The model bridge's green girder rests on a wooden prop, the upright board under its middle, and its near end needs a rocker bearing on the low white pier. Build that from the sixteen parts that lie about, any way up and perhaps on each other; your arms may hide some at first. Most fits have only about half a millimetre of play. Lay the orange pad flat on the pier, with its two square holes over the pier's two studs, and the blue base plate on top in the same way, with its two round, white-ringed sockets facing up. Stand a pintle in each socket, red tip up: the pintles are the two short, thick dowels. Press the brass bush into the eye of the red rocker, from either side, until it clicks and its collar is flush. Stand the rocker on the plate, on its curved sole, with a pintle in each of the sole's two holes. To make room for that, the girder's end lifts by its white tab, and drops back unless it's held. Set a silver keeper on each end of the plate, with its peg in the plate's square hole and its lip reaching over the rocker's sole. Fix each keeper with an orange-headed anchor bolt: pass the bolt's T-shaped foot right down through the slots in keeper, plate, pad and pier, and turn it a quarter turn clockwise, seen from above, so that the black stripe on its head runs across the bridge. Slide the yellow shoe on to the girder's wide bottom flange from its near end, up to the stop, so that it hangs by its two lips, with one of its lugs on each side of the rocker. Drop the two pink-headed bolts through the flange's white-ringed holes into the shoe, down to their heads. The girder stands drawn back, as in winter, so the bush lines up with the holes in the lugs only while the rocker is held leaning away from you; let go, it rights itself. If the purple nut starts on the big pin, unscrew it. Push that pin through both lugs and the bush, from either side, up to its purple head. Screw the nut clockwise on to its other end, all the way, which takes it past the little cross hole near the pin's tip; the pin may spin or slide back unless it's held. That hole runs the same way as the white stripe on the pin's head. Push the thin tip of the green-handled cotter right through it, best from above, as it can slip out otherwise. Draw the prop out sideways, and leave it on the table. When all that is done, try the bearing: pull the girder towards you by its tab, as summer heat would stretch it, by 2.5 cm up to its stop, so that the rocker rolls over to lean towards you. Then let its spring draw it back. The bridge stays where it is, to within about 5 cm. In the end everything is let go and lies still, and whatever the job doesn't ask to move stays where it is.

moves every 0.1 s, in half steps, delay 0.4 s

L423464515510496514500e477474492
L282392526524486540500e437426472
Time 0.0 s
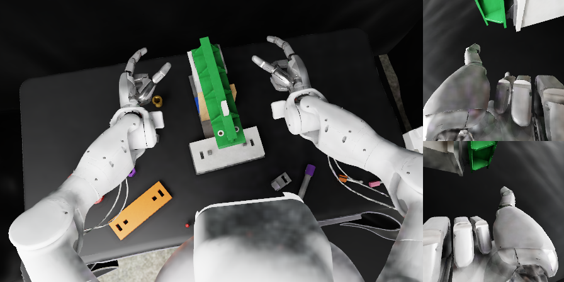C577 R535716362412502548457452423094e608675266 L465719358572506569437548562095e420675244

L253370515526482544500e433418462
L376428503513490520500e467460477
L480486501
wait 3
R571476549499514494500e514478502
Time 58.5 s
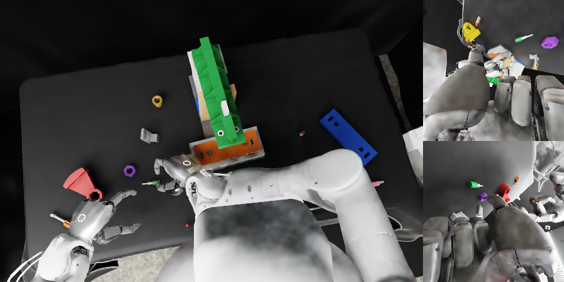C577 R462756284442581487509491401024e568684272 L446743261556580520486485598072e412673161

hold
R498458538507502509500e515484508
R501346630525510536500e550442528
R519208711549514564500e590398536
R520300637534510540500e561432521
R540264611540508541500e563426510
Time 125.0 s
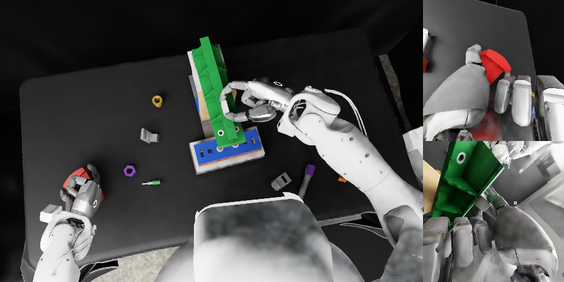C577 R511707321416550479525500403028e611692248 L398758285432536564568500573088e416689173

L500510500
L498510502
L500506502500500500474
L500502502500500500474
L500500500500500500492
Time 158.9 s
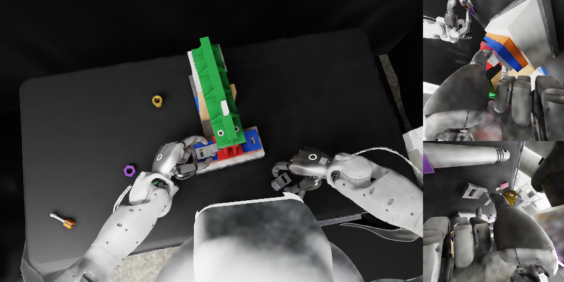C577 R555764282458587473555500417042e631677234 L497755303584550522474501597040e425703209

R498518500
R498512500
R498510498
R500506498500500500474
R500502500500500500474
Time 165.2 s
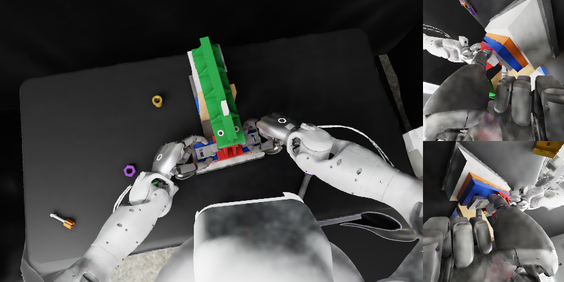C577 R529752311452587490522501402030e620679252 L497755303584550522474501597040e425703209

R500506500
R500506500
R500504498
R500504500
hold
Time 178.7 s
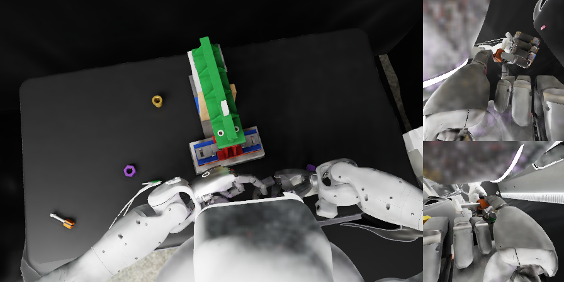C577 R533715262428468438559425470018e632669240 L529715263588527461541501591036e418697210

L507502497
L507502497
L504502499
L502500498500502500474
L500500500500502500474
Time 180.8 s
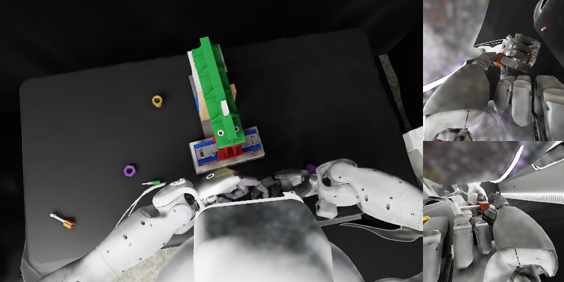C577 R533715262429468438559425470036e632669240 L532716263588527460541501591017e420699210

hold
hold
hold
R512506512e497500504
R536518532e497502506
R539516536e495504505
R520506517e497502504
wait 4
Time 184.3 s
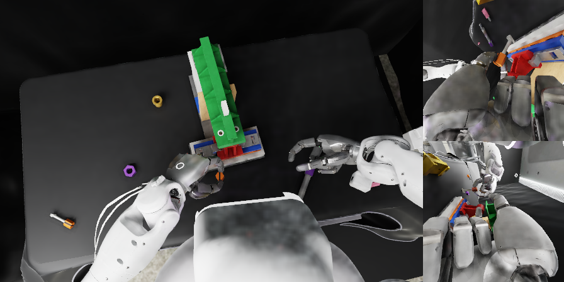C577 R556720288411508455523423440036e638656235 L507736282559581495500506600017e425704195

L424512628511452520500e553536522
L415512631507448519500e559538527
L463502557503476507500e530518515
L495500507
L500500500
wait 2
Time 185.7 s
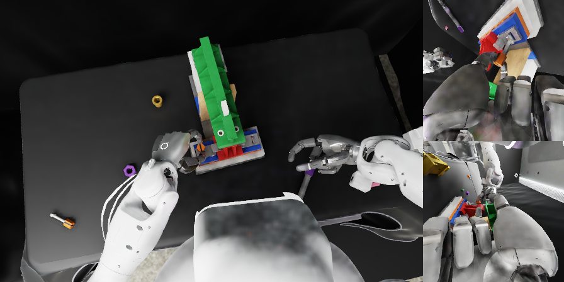C577 R556720288411508455523423440036e638656235 L493739303548586515472499596017e434710198

L500504500
L500506500
L500508500
L500506500
L500504500
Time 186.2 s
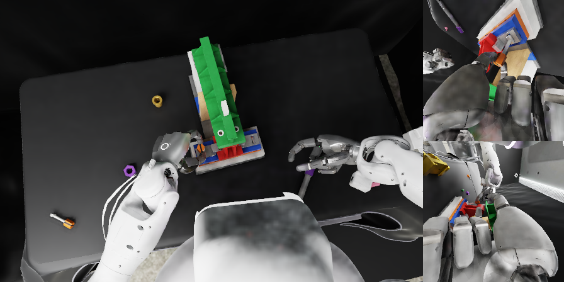C577 R556720288411508455523423440036e638656235 L493741303548586515472499596017e434710198

L500504500
L500506500
L500506500
L500504500
L502510500
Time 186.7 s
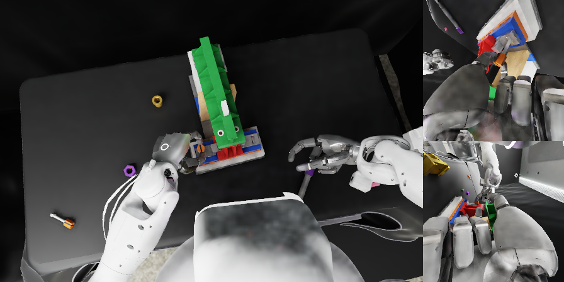C577 R556720288411508455523423440036e638656235 L493742303548586515472499596017e434710198

L502516500
L500510500
L500504500
L500504500
L500504500
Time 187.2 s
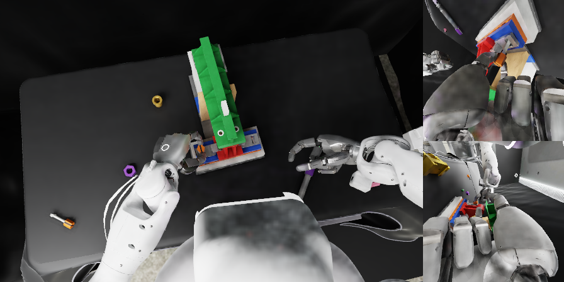C577 R556720288411508455523423440036e638656235 L493744303548586515472499596017e434710198

L500504500
L500504500
L500504500
L500508500
L502510500
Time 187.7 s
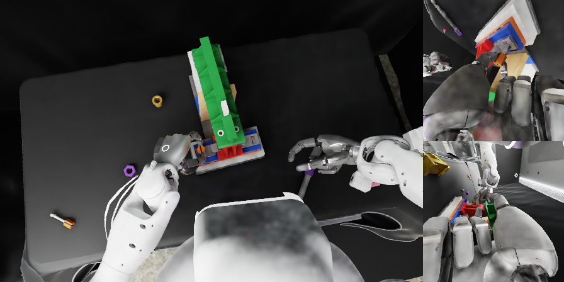C577 R556720288411508455523423440036e638656235 L493746303548586515472499596017e434710198

L502510500
L500506500
L500504500
L500504500e491494505
L500504500e489494504
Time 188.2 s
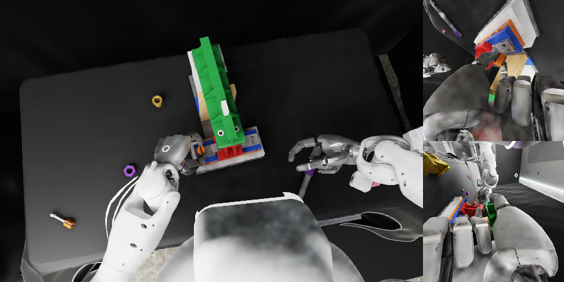C577 R556720288411508455523423440036e638656235 L493748303548586515472499596017e435710198

L498504500
L500504500
L500504500
L500506500
L500508500
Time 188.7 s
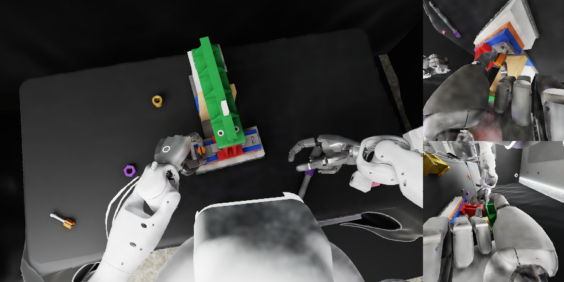C577 R556720288411508455523423440036e638656235 L493749303548586515473499596017e434710199

L500508500
L500506500
L500506500
L500506500
L500506500
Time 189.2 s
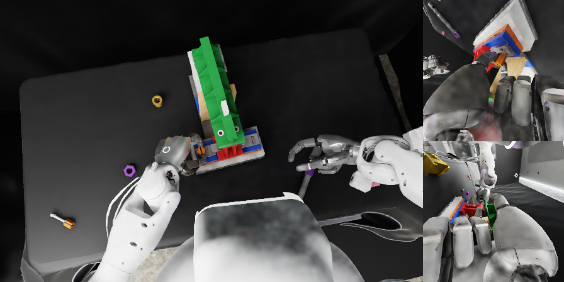C577 R556720288411508455523423440036e638656235 L493750303548586515472499596017e434710199

L500506500e491496507
L500504500e491494507
hold
hold
hold
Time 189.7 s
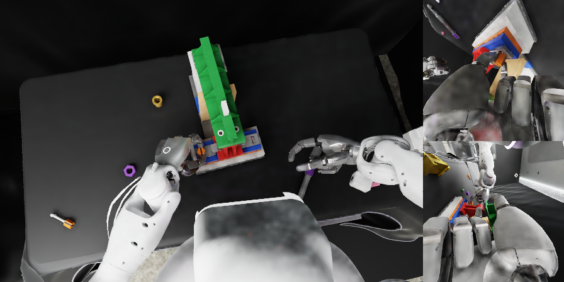C577 R556720288411508455523423440036e638656235 L494752303548586515473499596017e434710199

hold
L500500500500516500500
L500500500500532500500
L498500500500536500500
L498500500500536500500
L498498500500536502500
L498498500500536502500
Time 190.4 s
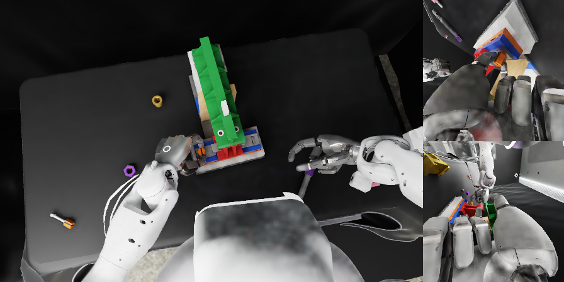C577 R556720288411508455523423440036e638656235 L494752303550586511481499598017e431708202

L498500502500536500500
L500500502500536500500
L500498500500536502500
L498498500500536502500
L498498502500520500514
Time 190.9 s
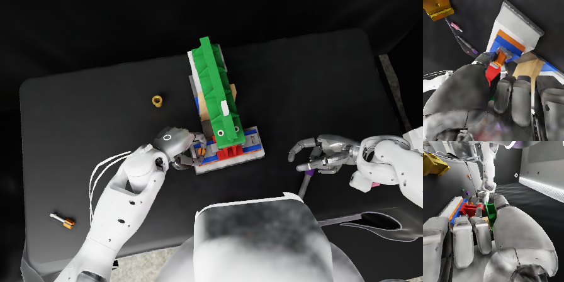C577 R556720288411508455523423440036e638656235 L494752302550586493516499599017e427704212

L500498502500504500514e492488513
L502500500500500500506e491490507
hold
hold
hold
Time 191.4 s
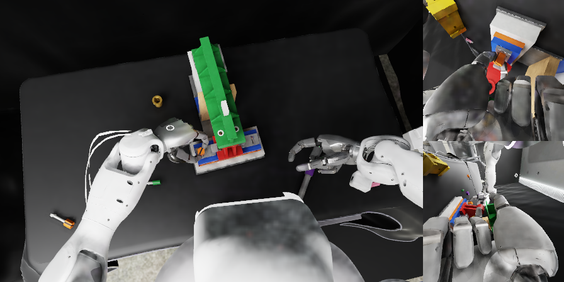C577 R556720288411508455523423440036e638656235 L494752302546586480541499591022e426700221

L500500498500486500500
L500500498500470500500
L498504498498466500500
L500502500500466500500
L500502500500466500500
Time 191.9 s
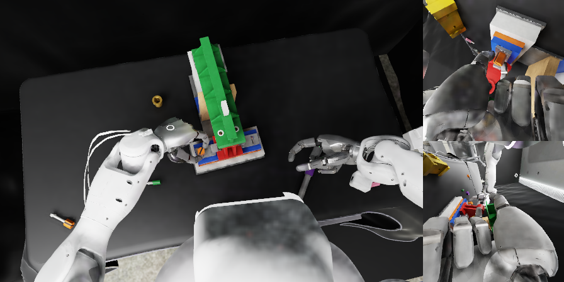C577 R556720288411508455523423440036e638656235 L494752303547587482538499592025e425700221

L500502498498466500500
L500502498500466500500
L502502498500466498500
L502502498500466498500
L502502498500466500500
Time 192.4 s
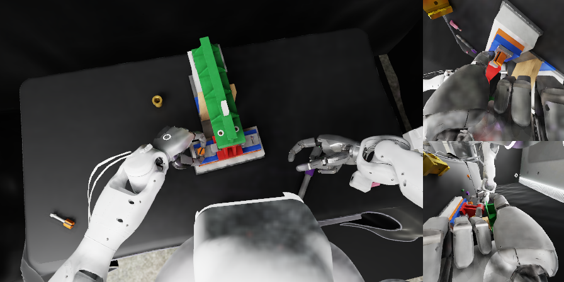C577 R556720288411508455523423440036e638656235 L493752303550587497507499600025e425703211

L502502498498466500500
L502500500498468498500
L502500500500468500500
L502502500500466500500
L502502500500466498500e555526468
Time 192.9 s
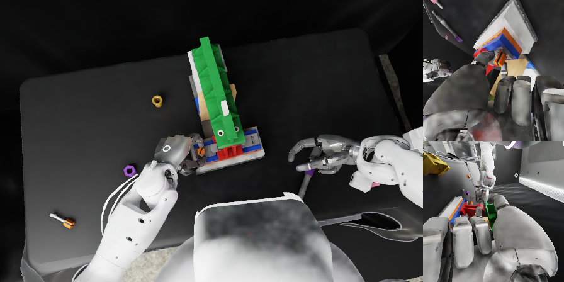C577 R556720288411508455523423440036e638656235 L493752303548586514475499597025e430707202

L502500498500466498500e566526467
L505500497498480498483
L502500498500496500483
L500500500500500500495
L502500500500500500495
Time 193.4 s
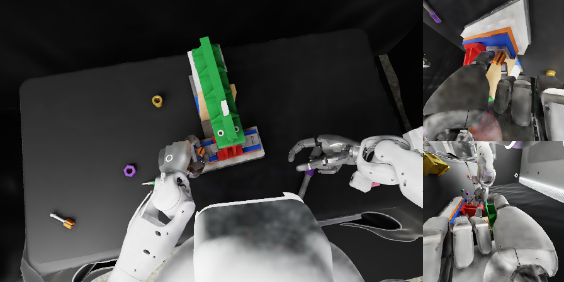C577 R556720288411508455523423440036e638656235 L493752303542586529445499584025e439712195

L502500500500500500495
L500500500500516500505
L500500500500534500500
L498500500500538500500
L498500500500536500500e469486520
L498500500500536502500e470486524
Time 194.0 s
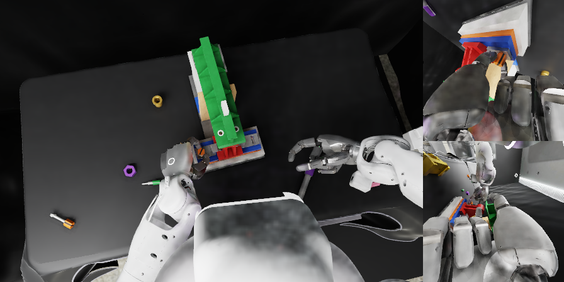C577 R556720288411508455523423440036e638656235 L494752303541586530443499582017e442713194

L500500500500538502500
L498500500500538500500
L498498500500538500500
L498498500500538502500
L498500502500536500500
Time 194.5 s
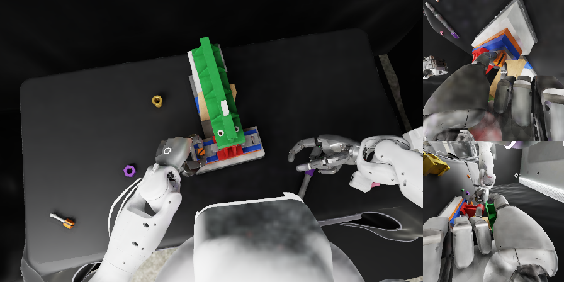C577 R556720288411508455523423440036e638656235 L494752303549586513475499597017e433709200

L498500502500536500500
L498498500500538502500
L498498502500538502500
L498498502500536500500
L500498502502520500515
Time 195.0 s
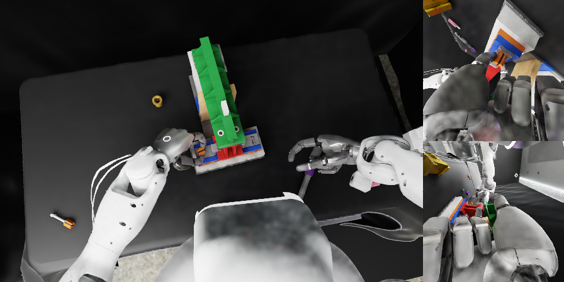C577 R556720288411508455523423440036e638656235 L494752302551586495511499599017e427705210

L500500500500504500515e492490511
L500500500500500500507e491490507
hold
hold
hold
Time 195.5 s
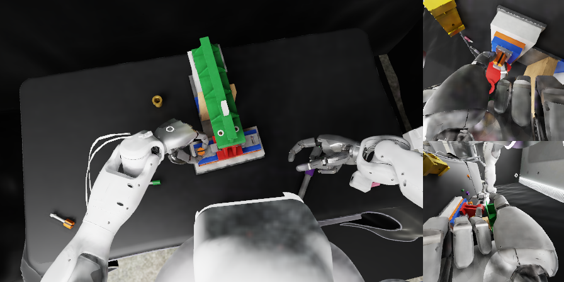C577 R556720288411508455523423440036e638656235 L494752302547586482537499593023e426701220

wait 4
L493490503
L489480504
L487476504
L485476504
L487478504e481480507
L494488501e487484508
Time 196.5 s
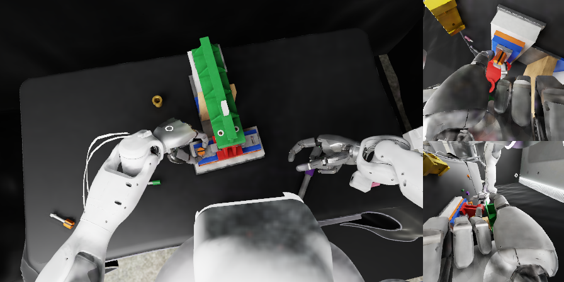C577 R556720288411508455523423440036e638656235 L493752302547587482537499593027e425700221

L496498501
hold
hold
Le500498502
L496504501502502502500e495494505
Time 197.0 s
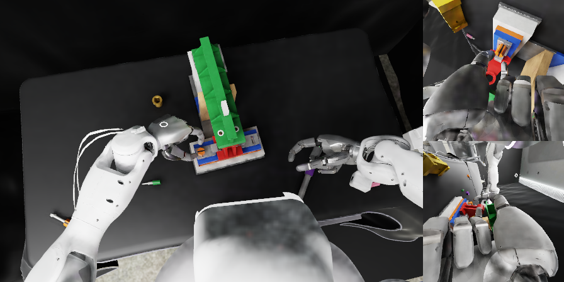C577 R556720288411508455523423440036e638656235 L490746304547587482537499593027e421696221

L491508503505504507500e493488509
L490512500506506511500e488482510
L484516502508506513500e484478512
L475518502510508516500e480472513
L465522501509508518500e478466515
L456526499511508518500e474460512
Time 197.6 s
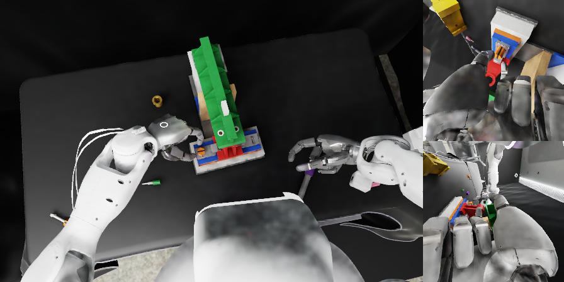C577 R556720288411508455523423440036e638656235 L489747304545588483539498592027e420695222

L444528498513508520500e472456510
L432528498513508522500e472454508
L420528496511508522500e473450506
L408524492511506522500e471448502
L397522486511504524500e470446495
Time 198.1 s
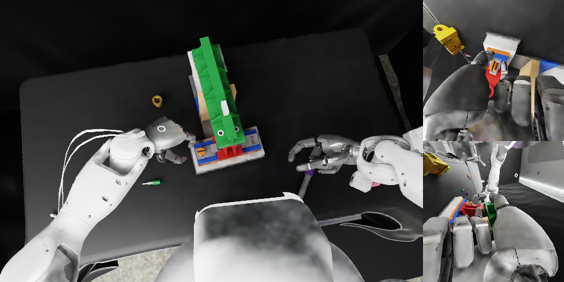C577 R556720288411508455523423440036e638656235 L481754303528595489547497588027e414686226

L388520481511504524500e471446492
L382516476509504520500e474446486
L377512469507502517500e474448482
L376506463507500517500e476450474
L379504455508498515500e478454470
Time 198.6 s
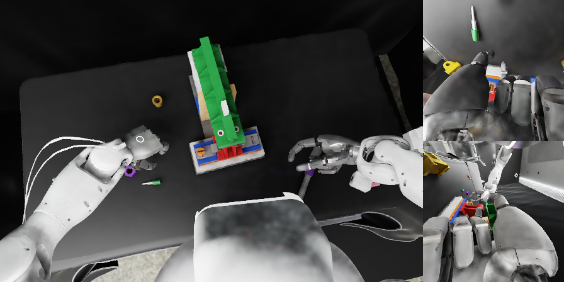C577 R556720288411508455523423440036e638656235 L457762300506600498553499585027e407672226

L385502446506496513500e481458467
L392498441504494511500e483462463
L402496437503494507500e486468461
L413498432503494505500e488472462
L423498432503494505500e490476462
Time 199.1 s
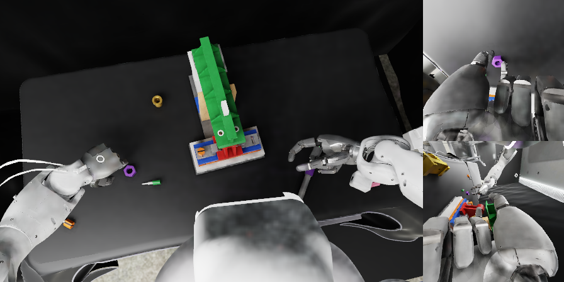C577 R556720288411508455523423440036e638656235 L427765290492600504554501584027e401660221

L435498434504494503500e492482462
L449498438502494500500e493486465
L460500441502494498500e497490469
L471500449502494498500e496494471
L478500456502494498500e498496475
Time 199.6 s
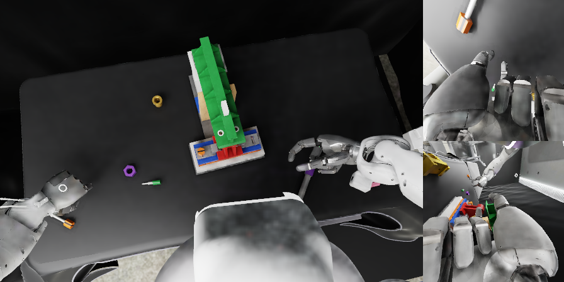C577 R556720288411508455523423440036e638656235 L400765270484599506549502587027e397651210

L485502465e499498482
L489500476500498498500e500500488
L494500485e499500492
L499500496e500500498
hold
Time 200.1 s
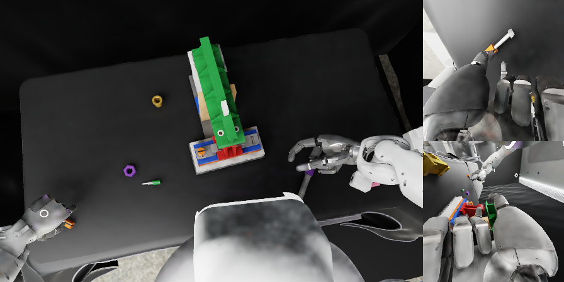C577 R556720288411508455523423440036e638656235 L392765256485599507545500589027e396649202

hold
hold
hold
L502508498502500500510
L505516497502502500510
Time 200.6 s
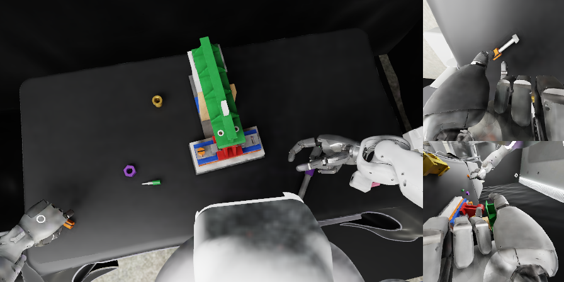C577 R556720288411508455523423440036e638656235 L391766253486599507544500590027e396649201

L507522495500502500505
L507522497
L505514497500502502500
L505512497
L505514497
L505514497
L504512499
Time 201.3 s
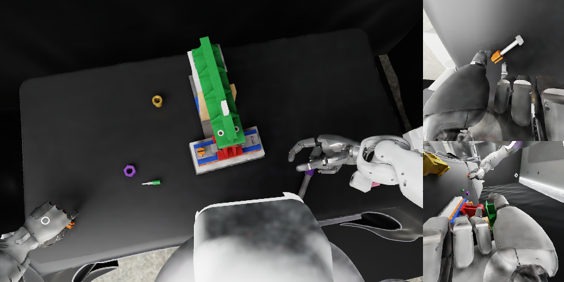C577 R556720288411508455523423440036e638656235 L392770252486599508545499589036e396650207

L502506498498500500472e499508492
L500500498498500500472e498504486
L497500495500500500492
L500502498500500500493
L500502498500500500493
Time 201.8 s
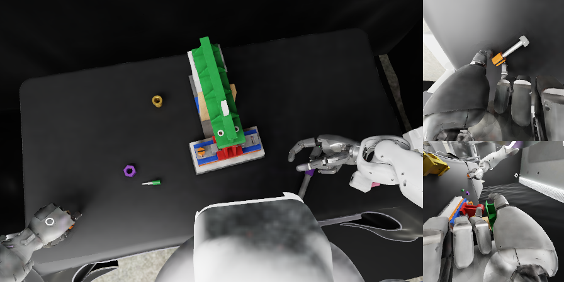C577 R556720288411508455523423440036e638656235 L393773252485599508546499589028e397652210

L500500500500500500493
L500490498
L500478498
L496472499
L496472501
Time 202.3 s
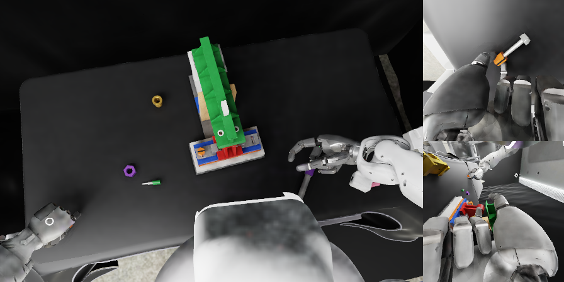C577 R556720288411508455523423440036e638656235 L393773252486599509546499589019e397652208

L498472500
L498482500
L498494502
hold
hold
